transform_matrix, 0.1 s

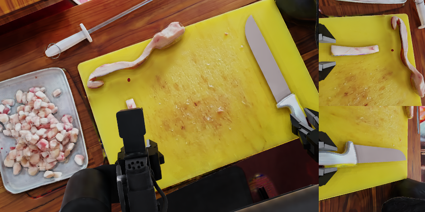R 206 -315 39, 70 7 -71, 10 -99 1, 30. L 231 73 79, 41 -5 -91, -11 -99 0, 34. Camera 163 45 836, 19 -5 -98, -25 -97 0
right matrix: 0.704 0.105 0.702 0.206 0.080 -0.994 0.069 -0.315 0.706 0.008 -0.709 0.039; gripper: 0.030
left matrix: 0.904 -0.107 0.415 0.231 -0.097 -0.994 -0.046 0.073 0.417 0.001 -0.909 0.079; gripper: 0.034

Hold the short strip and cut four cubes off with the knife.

right gripper: 0.000
left gripper: 0.035
